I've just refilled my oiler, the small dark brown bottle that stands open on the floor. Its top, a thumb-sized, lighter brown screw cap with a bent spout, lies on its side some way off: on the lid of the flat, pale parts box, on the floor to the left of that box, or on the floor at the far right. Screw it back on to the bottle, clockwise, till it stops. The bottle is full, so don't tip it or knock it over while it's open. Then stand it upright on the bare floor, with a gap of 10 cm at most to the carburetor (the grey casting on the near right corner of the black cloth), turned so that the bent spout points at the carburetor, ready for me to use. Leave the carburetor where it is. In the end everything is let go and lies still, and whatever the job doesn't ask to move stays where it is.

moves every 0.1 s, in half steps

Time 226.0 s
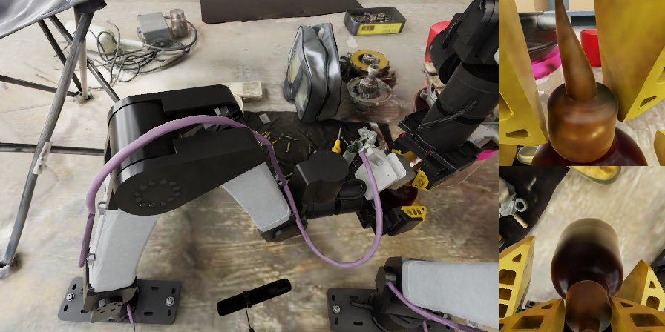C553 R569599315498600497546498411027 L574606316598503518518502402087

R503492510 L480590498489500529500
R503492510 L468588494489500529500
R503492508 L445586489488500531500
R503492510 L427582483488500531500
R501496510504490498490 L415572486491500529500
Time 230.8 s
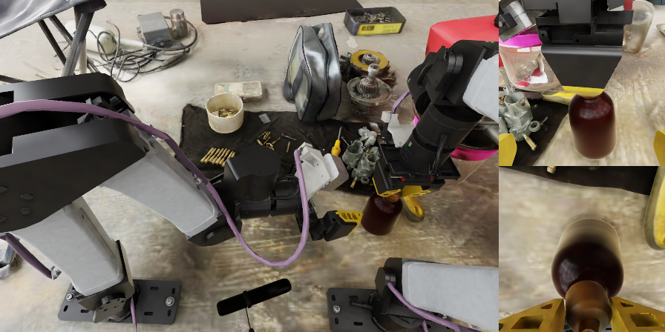C553 R568612315499600497600501499027 L547606313597514518518500402087

R501512508 L500510498
R501512508 L500508498
R501512506 L500508498
R501512506 L500508498
R501512506 L500508500
R501512506 L500508500
R501512508 L500506500
R501512506 L500504498
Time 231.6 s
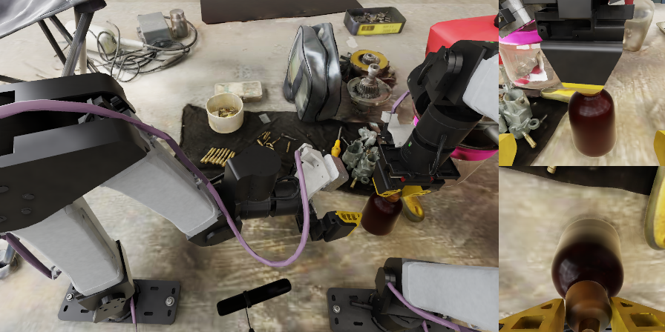C553 R568612315499600497600501499027 L547607313597515518518499402087

R501512506 L500504498
R501512506
R501512506
R501512506
R501512506
R501508506500498498540
R501504506500498498540
R501502506500500498537
R502498504498500498507
R502486502502500498500
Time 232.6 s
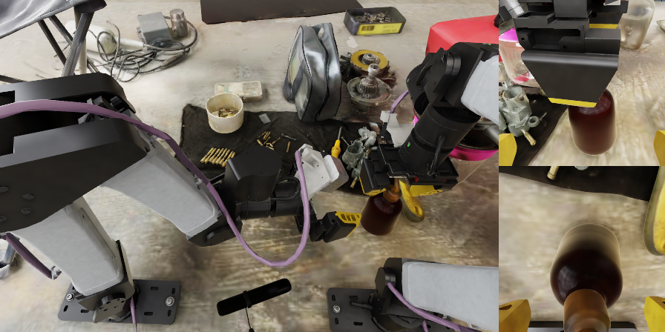C553 R568613316500600499600500499071 L547607313597516518518499402087

R502474502
R502456504508500497500
R502440504512500497500
R502414502519500496500
R500396496521500496500
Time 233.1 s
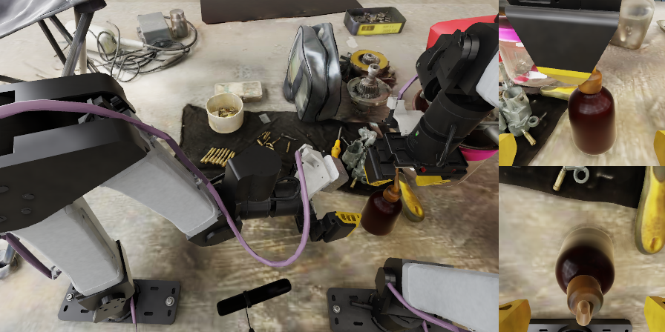C553 R568604317501600506600499499071 L547607313597516518518499402087

R501380494523500497500
R499376490523500497500
R500414486514500498500
R498456484
R498488484
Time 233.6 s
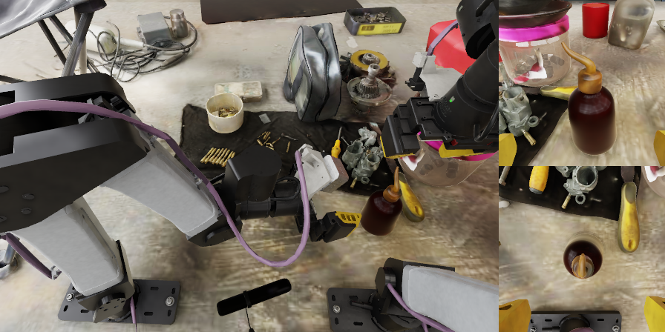C553 R568587317502598519600498500071 L547607313597516518518499402087

R499494490
R500492496
R500492496
R500492498
R500492498
R500492498
R500492498
R500492498
R500492500
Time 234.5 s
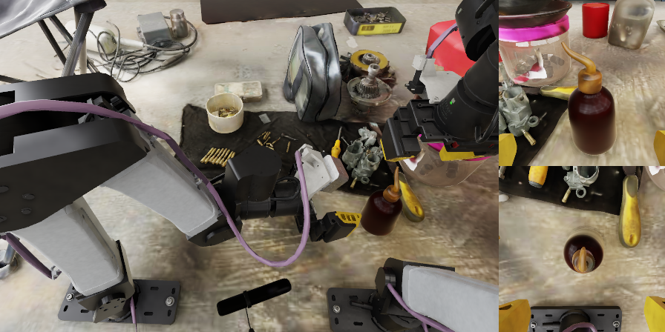C553 R568587316502598518600498500071 L547607313597516518518499402087

R502492502
R502494502
R502496502
R500496502
R500496502
R502496502
R502496502
R502496502
R500496502
R500496502
R502496502
R502496502
R500496502
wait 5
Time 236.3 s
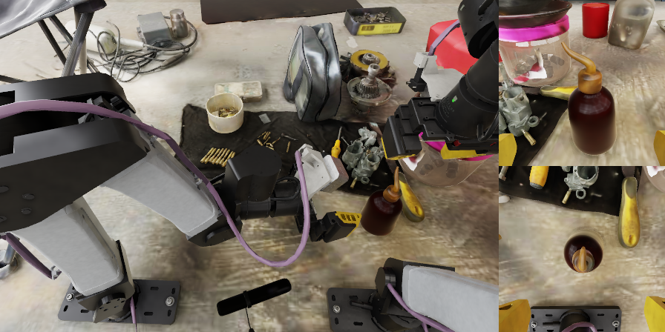C553 R568587316502598518600498500071 L547607313597516518518499402087

hold
hold
hold
hold
hold
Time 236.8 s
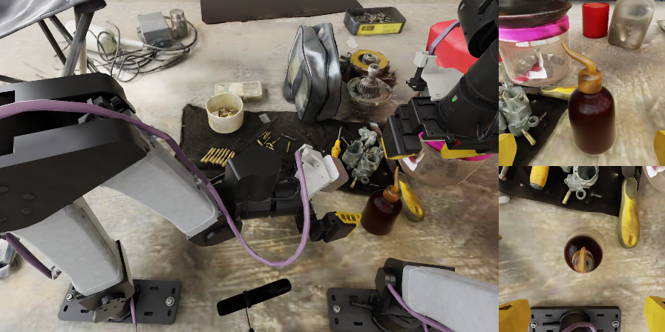C553 R568586317502598518600498500071 L547607313597516518518499402087

done
